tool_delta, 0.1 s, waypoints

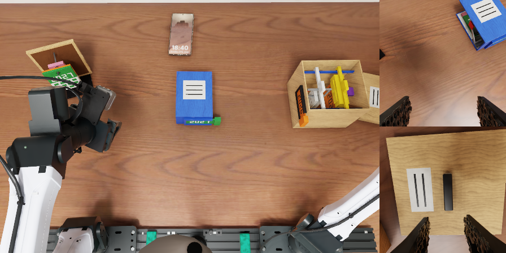R 593 803 372, 1 97 26, 97 5 -23, 33. L -194 685 259, 30 79 54, 90 -4 -44, 60. Camera 883, 0 94 34, 100 0 0

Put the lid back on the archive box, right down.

R503502506498498501501 L500500501500500500501
